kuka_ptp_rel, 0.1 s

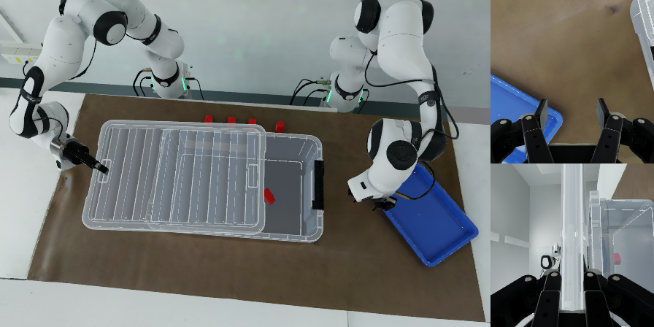R joints -26 22 -14 -121 88 75 -48, 565 -486 190, 45 89 9, -2 11 -99, 15. L joints -11 8 2 -98 3 109 18, 619 386 219, 3 6 -100, -39 -92 -7, 59. Camera 979 30 1286, -40 -3 -92, -8 100 0

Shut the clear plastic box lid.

R: PTP_REL {A1 1.52, A2 -1.91, A3 1.40, A4 -2.64, A5 1.96, A6 2.19, A7 -0.85}
R: GRIP(0.5)
L: PTP_REL {A1 2.08, A2 1.43, A3 0.76, A4 1.20, A5 -0.35, A6 0.52, A7 9.07}
L: GRIP(59.7)
